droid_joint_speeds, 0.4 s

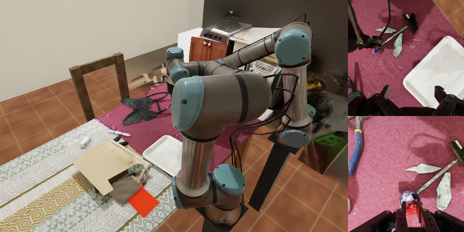R joints 109 -70 107 -127 -90 -31, 487 3 71, 0 0 -100, -77 64 0, 24. L joints 56 -95 113 -108 -90 -88, 434 173 207, -1 0 -100, -81 59 1, 88. Camera -199 759 875, 57 -52 -63, -67 -74 0

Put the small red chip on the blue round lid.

[0.00, 0.05, 0.03, -0.07, 0.00, 0.00, 1.00, 0.00, 0.00, 0.00, 0.00, 0.00, 0.00, 0.00]
